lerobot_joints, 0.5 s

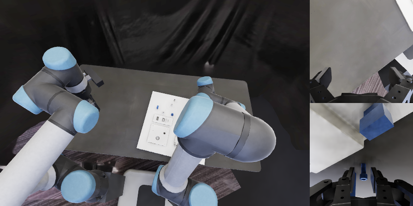R joints -199 -69 119 -114 -125 -51, 385 -386 35, -52 -43 -74, 64 -77 -1, 25. L joints -203 -116 116 -88 -91 18, 324 255 297, -3 0 -100, -66 -75 2, 85. Camera 40 -42 951, 44 3 -90, 10 -100 2
{"right_j1.pos": -198.6, "right_j2.pos": -68.9, "right_j3.pos": 118.6, "right_j4.pos": -113.9, "right_j5.pos": -124.6, "right_j6.pos": -50.5, "right_grip.pos": 30, "left_j1.pos": -203.2, "left_j2.pos": -116.5, "left_j3.pos": 116.0, "left_j4.pos": -88.0, "left_j5.pos": -90.6, "left_j6.pos": 18.3, "left_grip.pos": 100}

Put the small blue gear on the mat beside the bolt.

{"right_j1.pos": -197.3, "right_j2.pos": -71.4, "right_j3.pos": 115.3, "right_j4.pos": -107.7, "right_j5.pos": -124.0, "right_j6.pos": -49.1, "right_grip.pos": 30, "left_j1.pos": -203.2, "left_j2.pos": -116.5, "left_j3.pos": 116.0, "left_j4.pos": -88.0, "left_j5.pos": -90.6, "left_j6.pos": 18.3, "left_grip.pos": 100}
